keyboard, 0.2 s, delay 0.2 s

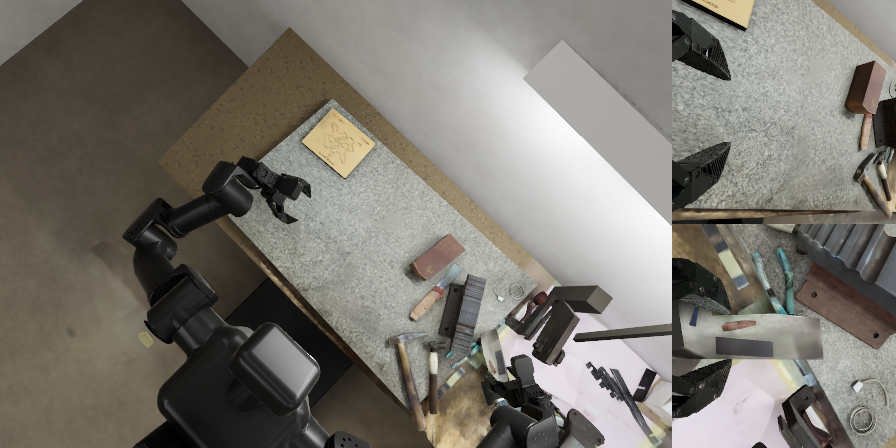R 524 1363 -241, -5 97 23, 97 -1 23, 57. L -85 1277 258, 51 82 -27, -47 0 -88, 78. Camera 1407, 1 99 16, 100 -1 0

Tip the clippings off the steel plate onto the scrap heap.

R> a1 r1 w2 i8 j2 x17
